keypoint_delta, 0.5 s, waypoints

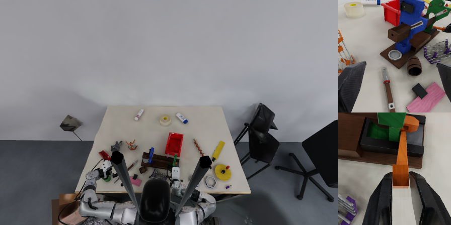R 45 1019 312, -1 68 74, 100 3 -1, 15. L -302 892 323, 79 32 53, 56 -1 -83, 81. Camera 1061, 1 76 65, 100 -1 0

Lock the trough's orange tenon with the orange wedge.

R501500509515501500484500500 L500500500502500496497500504
